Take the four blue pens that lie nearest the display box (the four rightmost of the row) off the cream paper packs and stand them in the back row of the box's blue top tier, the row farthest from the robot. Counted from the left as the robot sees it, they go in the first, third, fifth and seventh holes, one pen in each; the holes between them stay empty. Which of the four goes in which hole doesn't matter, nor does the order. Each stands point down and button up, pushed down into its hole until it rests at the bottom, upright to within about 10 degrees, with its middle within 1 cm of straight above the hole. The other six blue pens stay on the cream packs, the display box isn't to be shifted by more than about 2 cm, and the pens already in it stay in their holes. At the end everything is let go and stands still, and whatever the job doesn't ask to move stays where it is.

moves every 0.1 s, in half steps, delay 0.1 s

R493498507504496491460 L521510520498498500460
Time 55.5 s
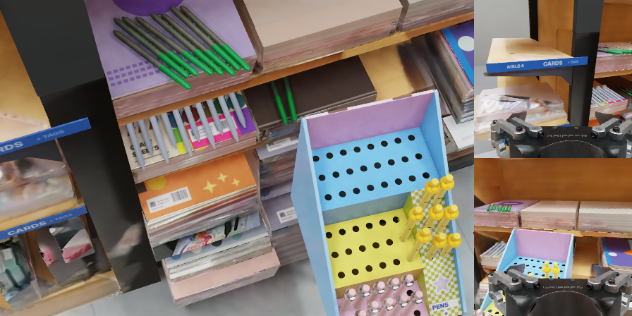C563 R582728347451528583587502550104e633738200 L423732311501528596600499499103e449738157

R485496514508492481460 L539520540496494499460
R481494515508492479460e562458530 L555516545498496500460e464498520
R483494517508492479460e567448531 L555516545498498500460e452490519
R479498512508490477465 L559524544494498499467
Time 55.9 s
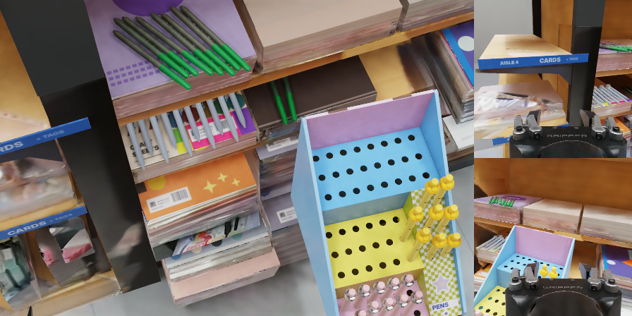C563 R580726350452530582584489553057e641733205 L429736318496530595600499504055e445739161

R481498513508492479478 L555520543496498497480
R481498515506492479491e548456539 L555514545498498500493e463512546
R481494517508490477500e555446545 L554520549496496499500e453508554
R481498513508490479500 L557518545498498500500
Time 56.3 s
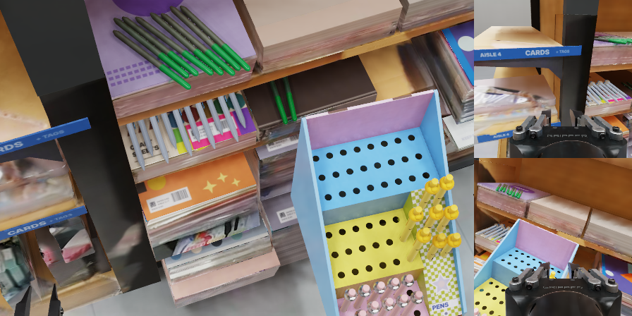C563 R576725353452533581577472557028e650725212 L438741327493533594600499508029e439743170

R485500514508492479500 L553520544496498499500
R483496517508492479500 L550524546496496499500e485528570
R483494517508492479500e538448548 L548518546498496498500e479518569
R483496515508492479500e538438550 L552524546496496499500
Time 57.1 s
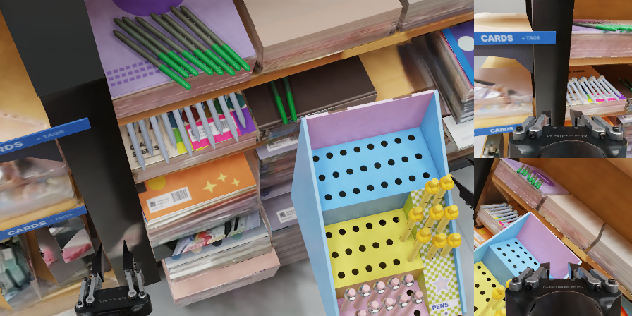C563 R568724359453538579557444561028e664706231 L458750345486538591599498516029e439754197

R485496517508492479500e519440550 L548522546496496499500
R485496515508490479500e516438548 L548524546496496499500e515512572
R485498515508492477500 L546526547496494499500e510506577
R485494517508492479500 L548522546496496499500
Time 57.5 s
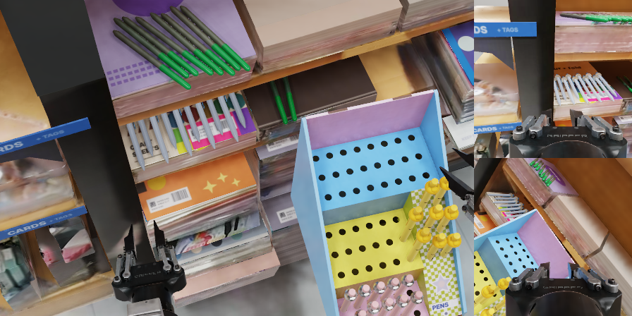C563 R565723362454541579543433560028e667695241 L467754354482541589598499520029e443758212

R483496515508492479500 L548524546496496499500
R487496518510492478500 L548526548496494501500e523502573
R485496515508492479500 L545526545494496501500e511494573
R487496518508492479500 L541522550496496501500
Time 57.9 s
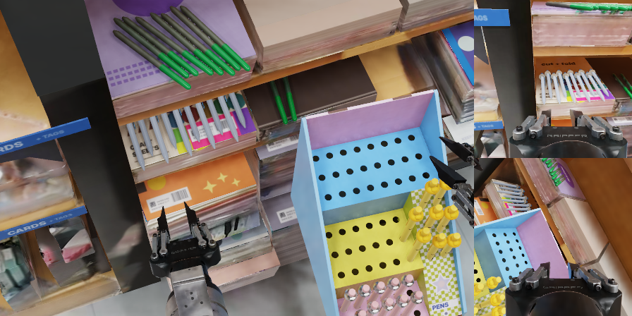C563 R561722365456543579528423558028e667684251 L477759363479544587597499524029e449759225

R485494517508492477500 L541524552496494499500
R487496516508494479500 L540528548496494499500e518488566
R485494517508492479500 L531528553496494499500e503480572
R487498518508492477500 L526528558495496503500
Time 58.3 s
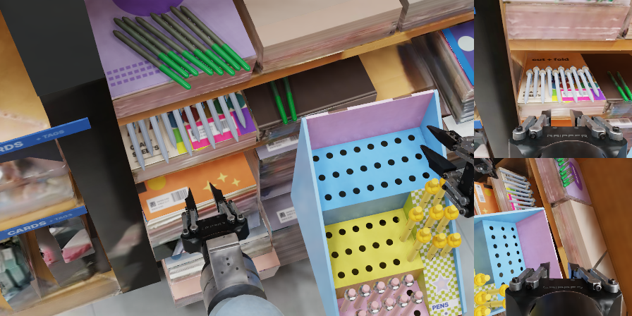C563 R558720368458545579513417554028e665673260 L485764373476546585596499528029e455759238

R489498516508492479500 L523526553496496501500
R492500509504496489500 L513518531
R494500509502498490500 L505516527498496502500e480476541
R494498509504496489500 L505516529e472468550
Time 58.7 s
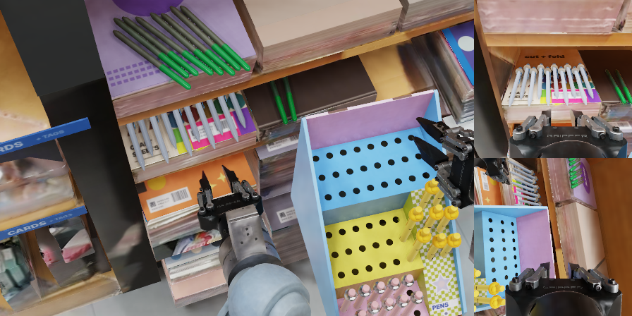C563 R555720371460546579500414550028e663665267 L490769381474549583595499530029e458756248

R494494509504496491500 L500508531
R495498507503498493500 L500512522
R495498507503498493500 L505512519498498500500
R497498506501498494500 L503508517e486476534
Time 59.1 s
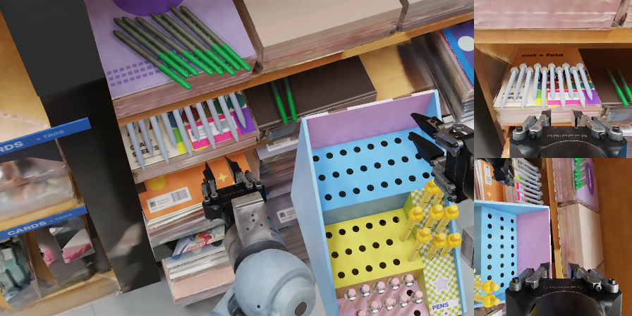C563 R554720372461547579493413548028e661661270 L490771386473549583595500531029e455752254

R499496506501498494500 L503504515e477472534
R497494506 L495502515
R497496506503498496500e488472510 L501506514500498500500
R499498506503498496500e488470508 L502508511
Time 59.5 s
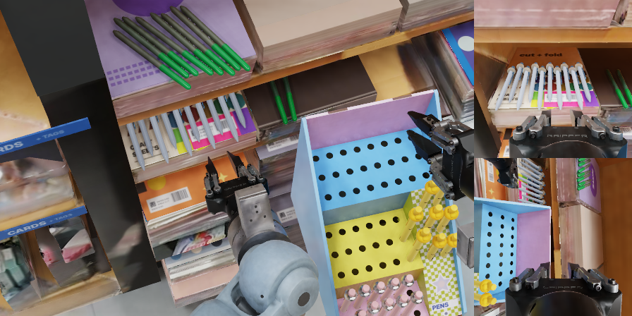C563 R553720373461547579489413547028e659658272 L491772389472549582595500532029e453748259

L501502506e491486517
Le487486514
L495496503
hold
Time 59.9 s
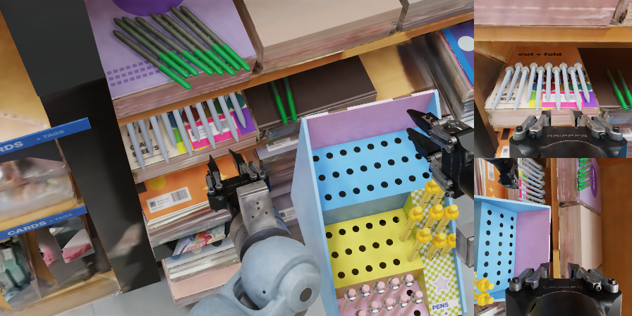C563 R553720373461547579488412546028e658655272 L492772390472549582595500532029e453747261

hold
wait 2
L492508519498500500488
L485514538498498500488
L487506528500498502492
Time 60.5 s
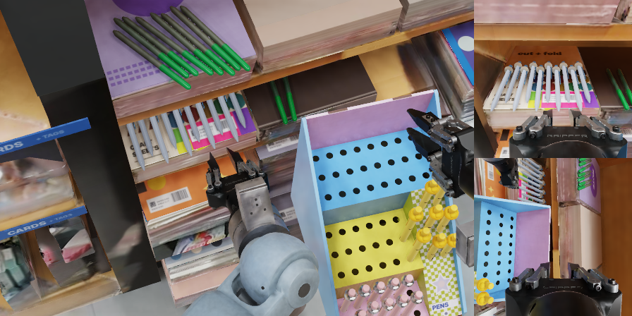C563 R553720373461547579488412546028e658655272 L491774392472550582595500532023e453746262

L489506524
L493508529e496480524
L488508530e493476527
L490502519
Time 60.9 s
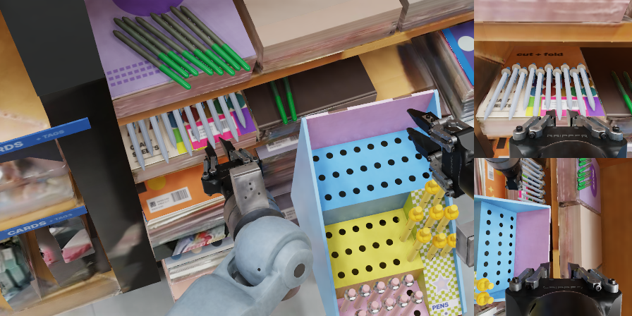C563 R553720373461547579488412546028e658655272 L489775398471550582594500533018e453743266

L492508513
L496510511
L496508509
L500506508e493484515
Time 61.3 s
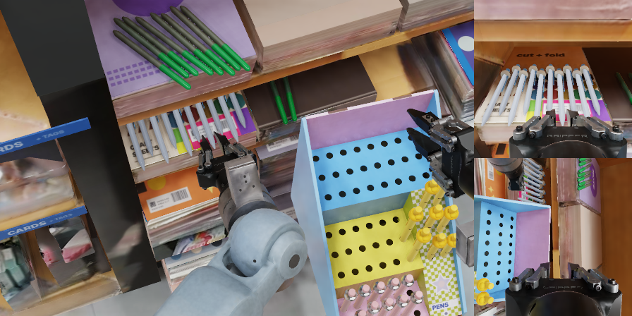C563 R553720373461547579488412546028e658655272 L487777401471550582594501533018e453741268

L500508510e491482517
L495502507
L495506507
L497510507
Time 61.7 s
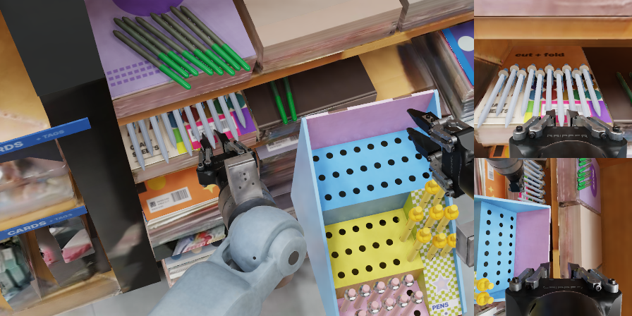C563 R553720373461547579488412546028e658655272 L487778402471550582594501533018e452739270

L497510506
L498508500e497490507
L498508498e495492507
L500508498
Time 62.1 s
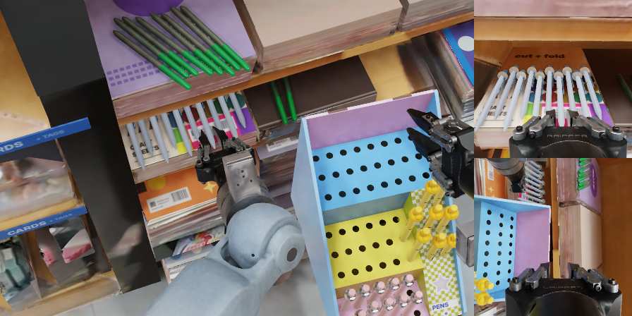C563 R553720373461547579488412546028e658655272 L486778404471549582594500533018e451738271

L501508496
L501508496
L501508496
L501508496
L501508496
L500508498
L500508498
R480502498507486497500 L500504498498498500481
R460504495513472494500 L500502498498498500481
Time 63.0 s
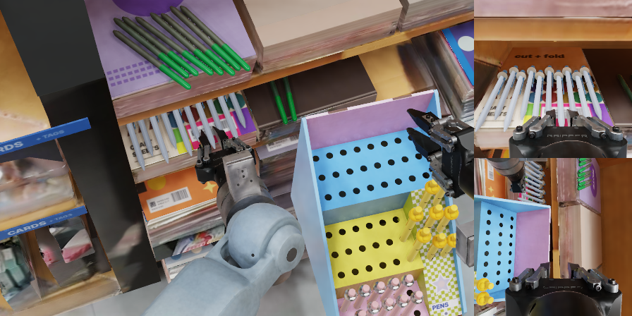C563 R552719373460546579487412545028e658655273 L486778404471549582594500533014e451738271

R460510495511468494500 L498502498500500500490
R460512495511466494500 L498502500500500500491
R462510499514468492500 L501488492500500500491e487488506
R462512497514468492500 L503476486e483486505
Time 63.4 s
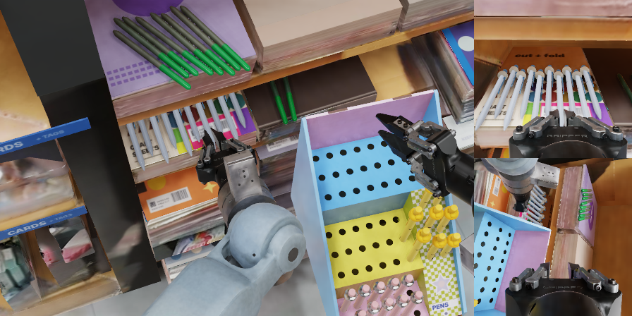C563 R542720371443541571473409531028e657653274 L486778403470550582594500534009e450738271

R466510498511470494500 L510466467504508501491
R471510501509476496500 L520460449506516501491
R475508501509480496500 L520468445506518501491
R476506500509480496500 L525470444508522501491
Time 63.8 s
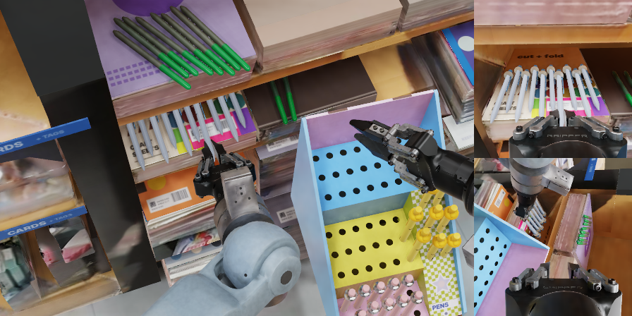C563 R535722370430537561465408516028e653650279 L487774395475549583596501528009e442737267

R476504500509480496500 L524474437510524502491
R474504499509478496500 L523476431508526501491
R484504501505486497500 L521480455506518501491
R483504503507486497500 L516474456508518501491e466502455
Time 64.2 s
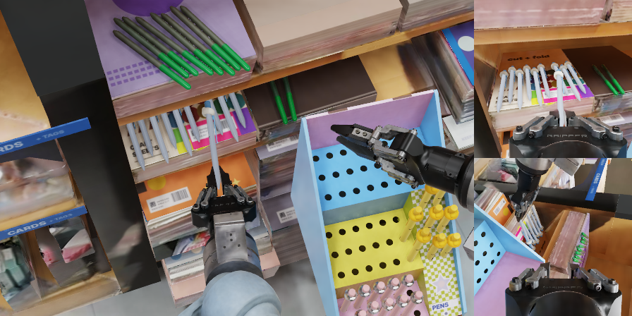C563 R530722370423536552461408505028e649648284 L490771383487545588599502513009e430737257

R472502497509480498500 L519472442510524500491e452498440
R474506499509478496500 L512476435510524500491
R467506500511474494500 L513460439518526499491
R462506499513470494500 L513450439522530500491
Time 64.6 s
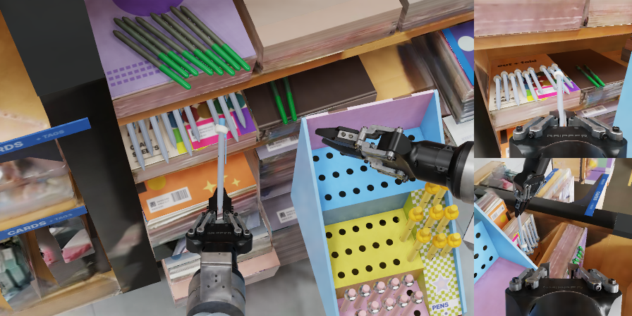C563 R524723368416535542459409493028e645647289 L493767371502538592600502497009e421735246

R475504501509482498500 L505470462512518500491
R477506504509482496500 L500464478517516497491
R462506495513470494500 L500444480528524493491
R455504500515466495500 L484446477529524495491
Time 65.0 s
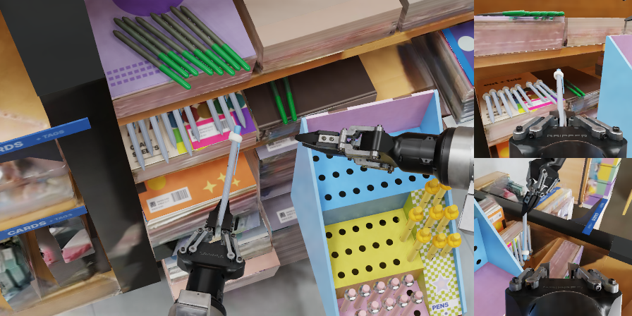C563 R517724367411535528458412478028e638645296 L494760364517525595598502482009e411728236

R459508502513468494500 L486442479531524496491e469472445
R463508503513470494500 L487448481529522497491e478478453
R469504504511474494500 L482460487523518498491
R475504505509480496500 L488466490519514497491
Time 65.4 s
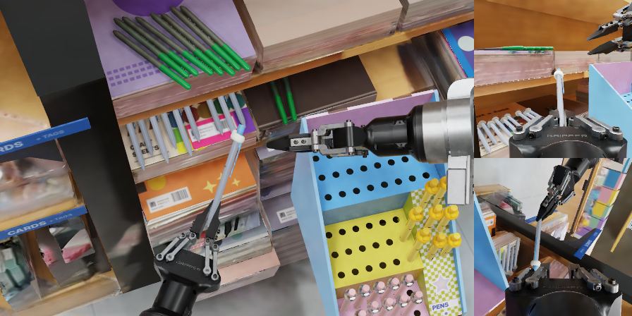C563 R509725366408537509462416461028e627645304 L492749359535505594594504465009e404722226

R485502505506490499500 L491478496511506498491
R489504502504492499500 L494482497508506500491
R488504498505490497500 L497474495513510498491
R484500499504490499500 L493476497512508500491
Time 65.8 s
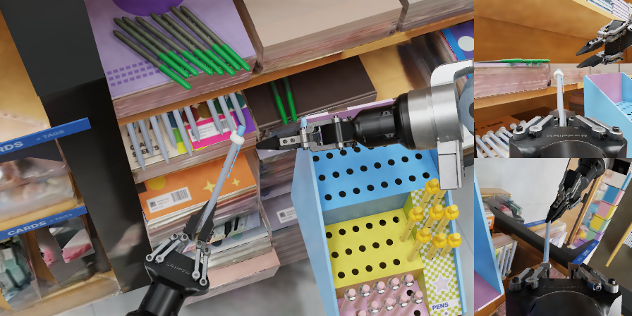C563 R506726366408539502465419454028e622645308 L490745358541496591591505459009e403720224

R488500500504490499500 L492480499510506500491
R490504500504492499500 L496478497510506500491
R487502502504492499500 L494480497510506500491
R488502500504490499500 L497480495510506500491
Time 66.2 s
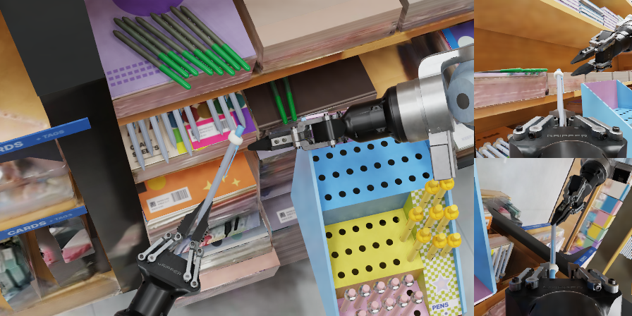C563 R503726366408540497467420449028e618646310 L489742357545490589589507455009e402719223

R492500500502494498500 L496486499506504501491
L498490500
L500490502
L502490502e503508496
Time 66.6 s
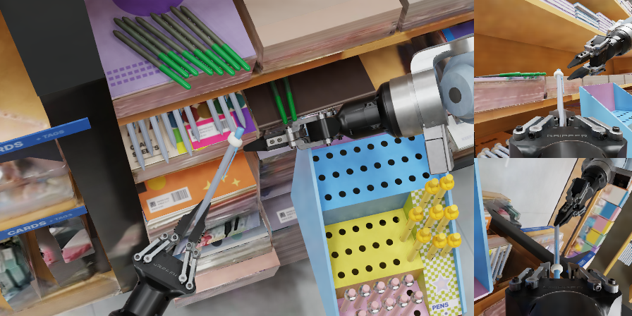C563 R502726366409540494469421447028e616646311 L489741356547488587588508453009e402718222

L502490502
L502492500
L502492500
L504492501
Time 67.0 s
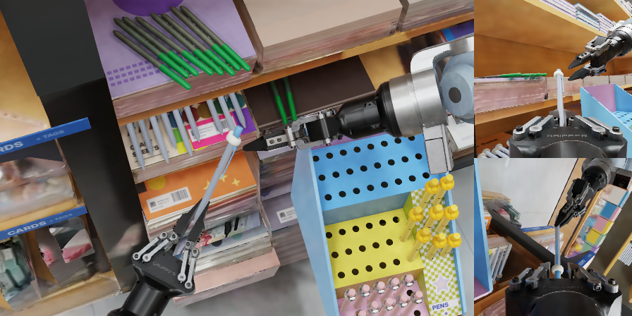C563 R502726366409540494469421447028e615646312 L488741356547488587588508454009e402719221

L504492501
L502492500
L502492500
L504492501
L504492501
L502492500
L502492500
L504492501
L504492501
L502492500
L502492500
L504492501
L504492501
L502492500
L502492500
L504492501
L504492501
L502492500
R478512498 L502492500
R456526496498500502500 L504492501
R455524492 L504492501
R468518496 L502492500
R484506501500502500472 L502492500
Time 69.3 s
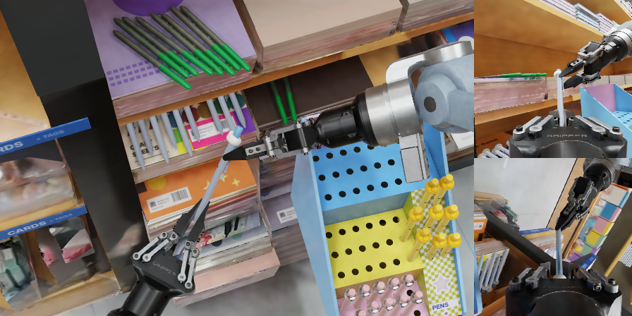C563 R495731365409540494469421448028e611648314 L488741356547488587588508454009e402719221

R494502501500500500472 L504492501
R500498502500500500483 L504492501
R500498502500500500491 L502492500
R500498502500500500491 L502492500
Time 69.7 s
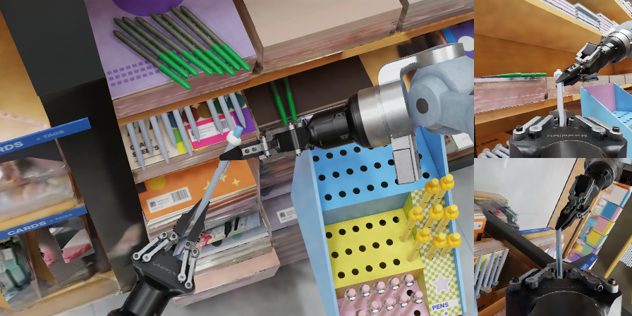C563 R494731365409540494469421448009e610649315 L488741356547488587588508454009e402719221

R500498502500500500491 L502492500
L504492501
L504492501
L504492501502500500514
L504492501502500500514
L504494501502500498512
L504494501
L502494500
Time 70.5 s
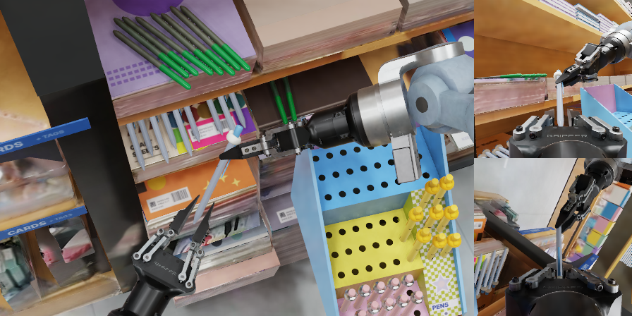C563 R494731365409540494469421448009e610648315 L489741356547488588588508454021e402719221

L500494500
L500494500
R517482517502502498491 L492514488
R533466533505504497491 L484532477500500500500
R551464532514512488491 L493546497489490502500
R561474513520516479491 L508538522482480501500
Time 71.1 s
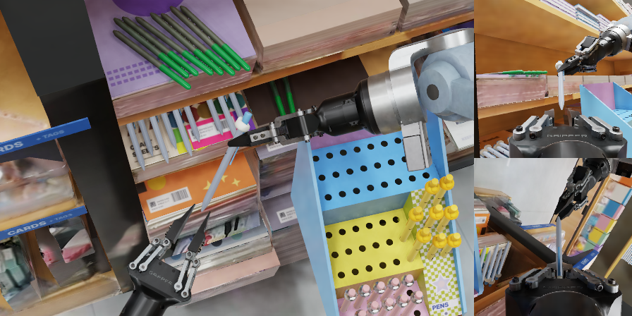C563 R498727369410543498465423446009e612645312 L486745354545489589589508456022e403720220

R558474493520516477491 L529520532482478497500e529546518
R555476488520516477491 L532516534482478497500e536552525
R556480486520516477491 L528514538482478497500
R553482488520516477491 L527512540482478497500
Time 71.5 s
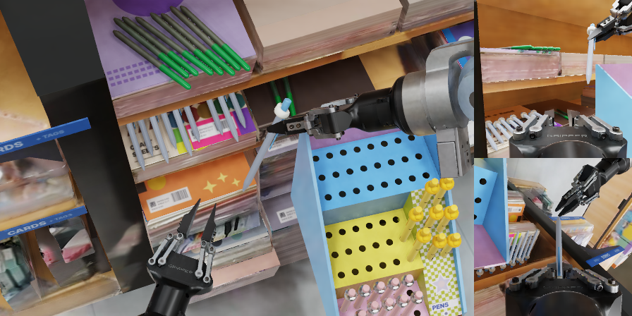C563 R511723371419557517445440441009e622633301 L489753361529502596596502471022e408728224

R551484487519516477491 L527510542482478499500
R549484487520516477491 L529510542482478499500
R549486489520516477491 L527510542484476497500
R547488488520514477491e519474453 L524514543482476499500e574550552
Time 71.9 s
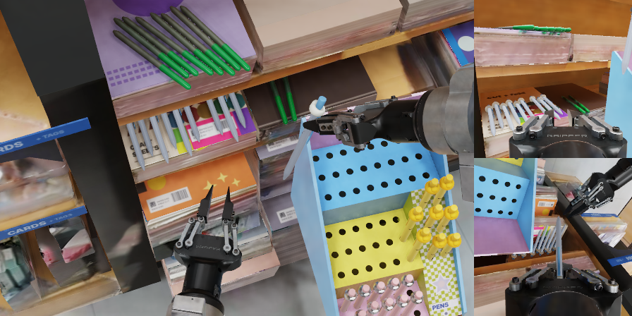C563 R522719371434565537429461442009e627624289 L493757369511517598599498489022e418737234

R550494493520516477491e514478460 L523518543482476499500
R554500494520516477491 L520514544482476497500
R559514499516514479491 L517518542484480499500
R562524507516512481491 L510512543486482499500
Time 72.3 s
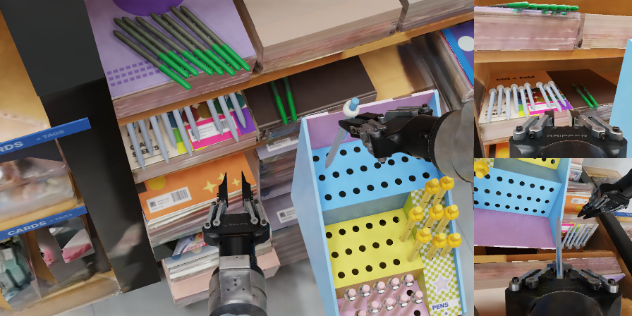C563 R534718371451568554417482447009e629619281 L498762377495530595600497507022e434746246

R559526511513510484491 L506516536488484500500
R549532519508508487491 L504514543488482500493
R541534530508508489491 L501520547486482499493
R537534531508506491491 L502514545488484500495
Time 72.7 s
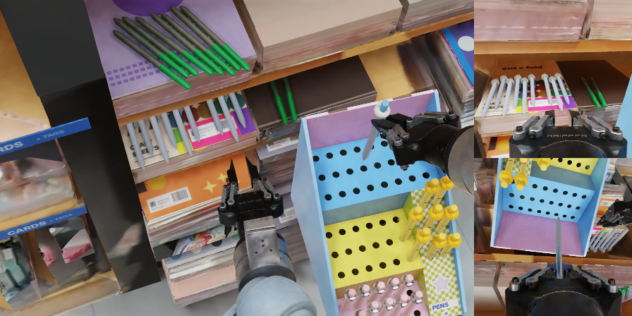C563 R545723375462567564412496452009e629618281 L499766385483540590598498520019e446748255

R521520516503502494491e501512514 L495508526494490501500
R509516516 L496506524496494499500
R498514520 L493510527494492501500e514482533
R498514520 L496506530494492501500e515478539
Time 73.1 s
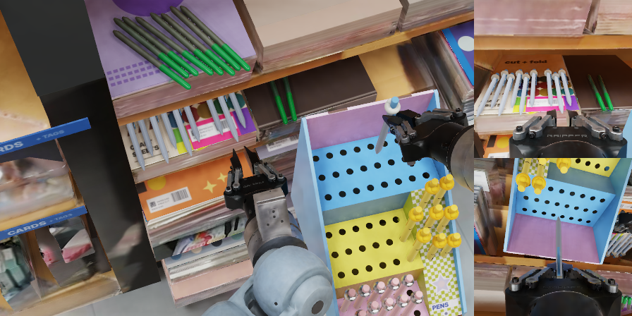C563 R548728379466567566411500454009e628620284 L499769391477545586596499527016e454747261

R499510518 L497502526498494502500
R499508516 L498504520498496500500
R500506512 L499504516496496499500
R498506510 L499500516496496499500
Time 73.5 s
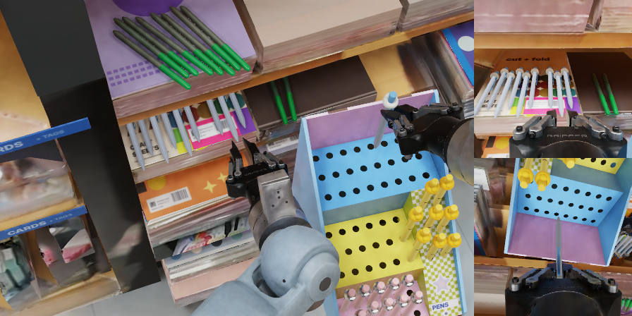C563 R548730382466567566411500454009e626621287 L499771395473548584595500531016e457744267

R498506512 L499500516498496500500e503480525
R498508512 L497504516498496500500e499476526
R499504508 L496498511
L499496506
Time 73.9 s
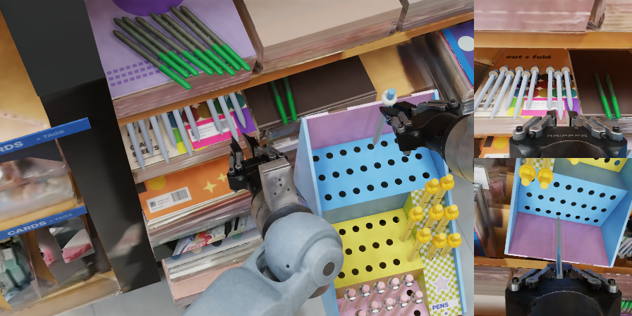C563 R548731384466567566411500454009e626622288 L498772398471550582594500533016e458742270

L504496503
L504496503
L502496500
L502496500
L502496500
L504496501
L504496503
L502496502
L502496500
L502496500
L502496500
L502496500
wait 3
R500504502 L499502506
R497510506 L498506512
R497510504 L496508509
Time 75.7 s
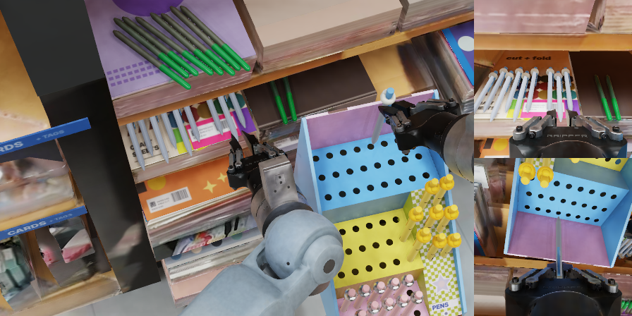C563 R548732385466567566411500454009e625622289 L498772398471550582594500533016e458741271

R500510502 L496508509
R500512500 L498508512e493482517
R500514500 L498508512e490480519
R502514500 L492504513
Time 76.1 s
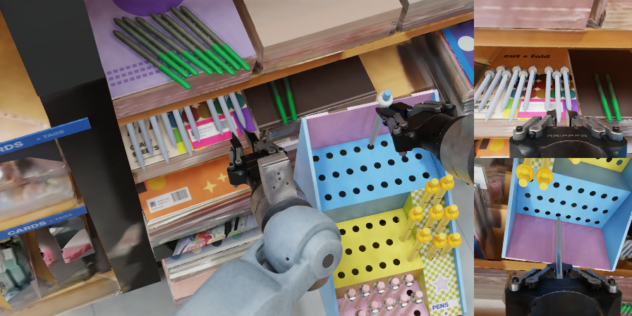C563 R548734385465567566411500454009e624623291 L498773400472550582594499533016e458739273

R502514500 L492510511
R502512500 L494510509
R502514498 L497508507
R502514500 L499508508e494484513
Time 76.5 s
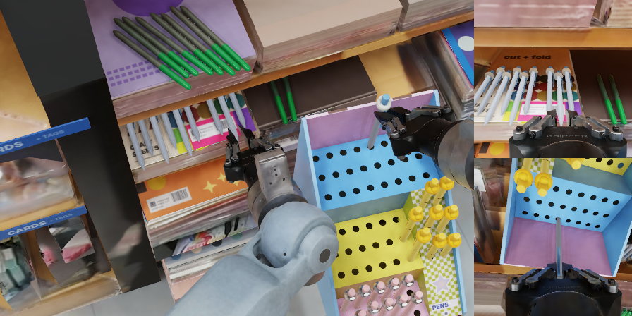C563 R548736385465567566411500454009e624624292 L497774402471550582594500533016e457738274

R502514498 L497508507e491482515
R502514500 L492504509
R502516500 L493508507
R502514500 L495508505
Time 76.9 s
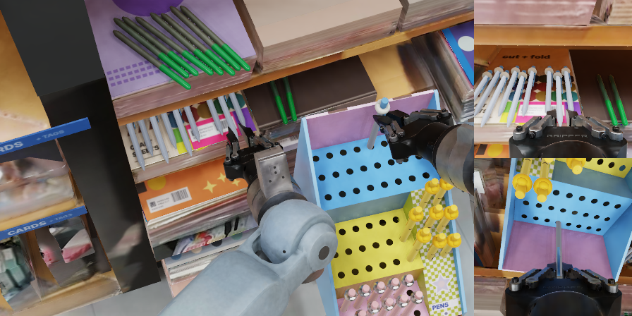C563 R548739385465567566411500454009e623625294 L497776404471550582594500533016e456735276

R502512498 L497506506
R502514500 L497506507e496486511
R502514498 L497508506e494482513
R502514498 L493504507
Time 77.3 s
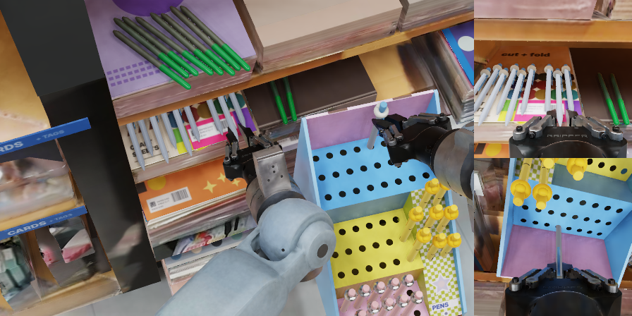C563 R548741385465567566411500454009e623627295 L497777404471550582594499533016e456734277

R502514500 L493508507
R502514500 L495508507
R502508500 L497506504
hold
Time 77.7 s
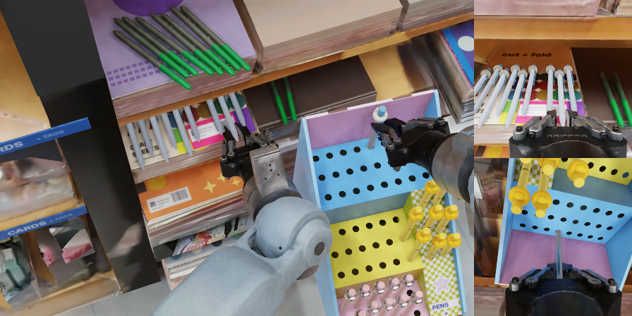C563 R548744385465567566411500454009e622628296 L495778406471550582594500533016e456733278

hold
hold
R502500500500498500514 L500502500500500502483
R502500500500498500508 L500502500500500502483
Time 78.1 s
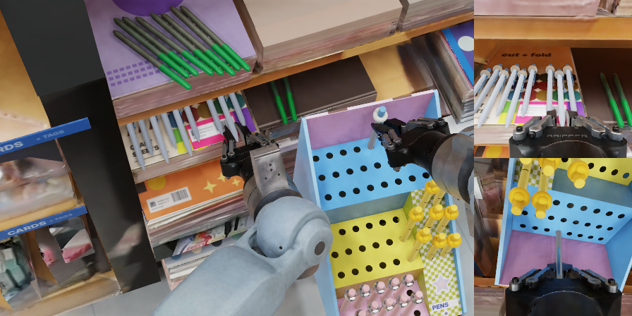C563 R547744385465567566412500453010e622628297 L496778406471550582594500533012e456733278

R504502501500500500506 L500500500500500500491
L500500500500500500491
L498500500500500500491
hold
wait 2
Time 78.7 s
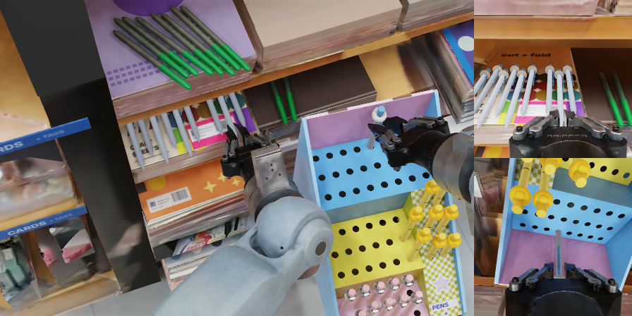C563 R548744385465567566412500453017e623628296 L496778406471549582594500533009e456733278

R510486481 L501488494
R516472466 L502476488
R506462458493494507511 L511470463502508500491
R496458458485490514511 L515468444504516501491
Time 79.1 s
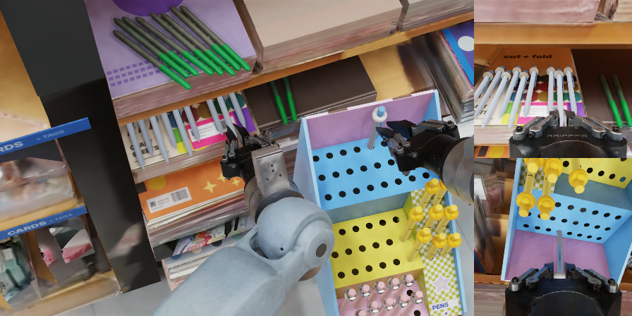C563 R550741381464567564412499452019e626626292 L496775404471549582594501533009e454733277

R499458473489492514507 L515478440504516501491
R492464480489492514500 L520480439506520501491
R486472479487490514500 L519482432507524503491
R485468485489490514500 L514486425506526503491
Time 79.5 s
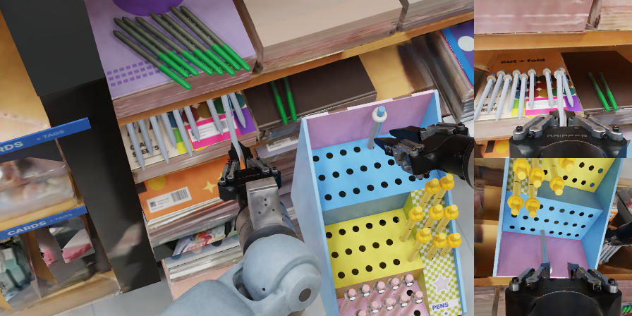C563 R548734374452569554417485446027e634626284 L497771392481546587598501521009e442734270

R493478493492494509500 L515490450504518501491
R485484495492494511500 L511484451506516501491
R467486492487490514500 L511480439508522501491
R465486493487490516500 L509482430508524501491
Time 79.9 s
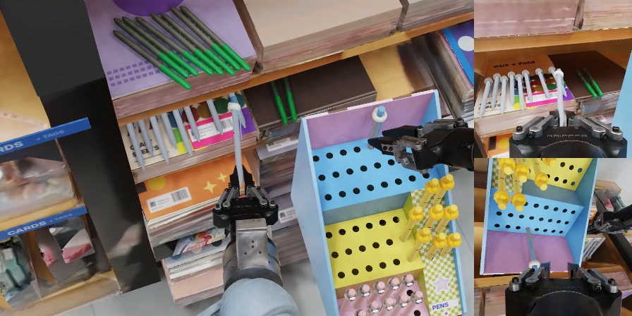C563 R544730371443568546422473443027e636627283 L499768381493542591600502507009e430733260

R452488497487488518500 L506472434514528499491e434488427
R438494496482486521500 L500462435521530498491e428480415
R457496500488492512500 L492480456512516500491
R457496502488492512500 L491472470515516497491
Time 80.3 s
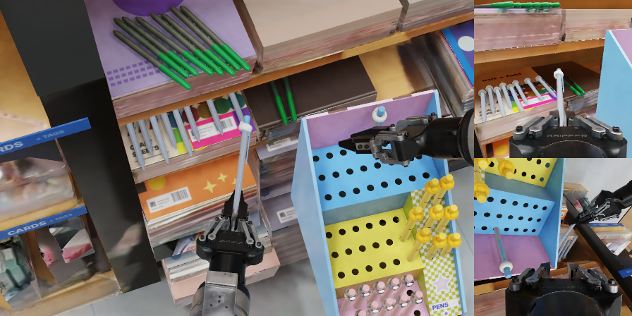C563 R534728370431565533432457440027e634630288 L499763368510532594599503489009e416729246

R436494494482484521500 L487452473525524495491
R429496499481484523500 L465454471529524497491
R431496501482486521500 L473454471527524495491
R433496498482486521500 L473460473525520497491
